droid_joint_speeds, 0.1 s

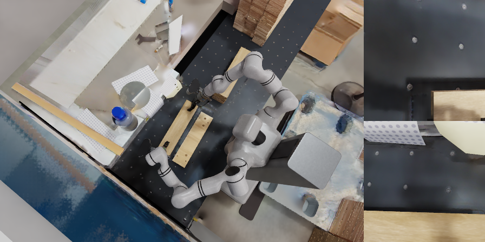R joints -64 -70 -29 -95 -24 -9 208, 393 -41 72, 27 29 -92, 18 -95 -25, 62. L joints -40 -72 96 77 102 98 -208, 368 278 74, 7 -21 -97, 10 -97 22, 62. Camera 210 329 1306, 14 -20 -97, -82 -57 0

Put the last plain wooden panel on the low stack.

[0.14, 0.79, 0.06, -0.29, -0.05, -0.49, -0.19, 0.00, -0.38, 0.17, -0.14, 0.32, -0.27, 0.37, -0.57, 0.00]
